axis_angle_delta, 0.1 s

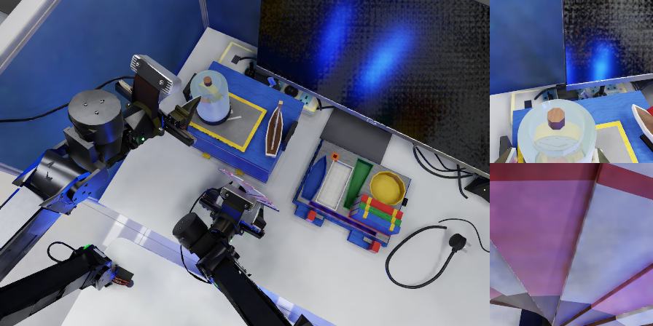R 306 71 45, 91 -8 -42, -10 -100 -1, 85. L 384 226 310, 90 -22 -37, -24 -97 0, 42. Camera 176 10 828, 25 12 -96, 42 -91 0

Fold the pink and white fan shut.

right position: 0.6 -0.1 -0.3; rotation: -0.53 -0.50 0.69 0.5; gripper: 8.7
left position: 0.0 0.0 0.0; rotation: -0.19 -0.97 0.13 0.1; gripper: 4.2
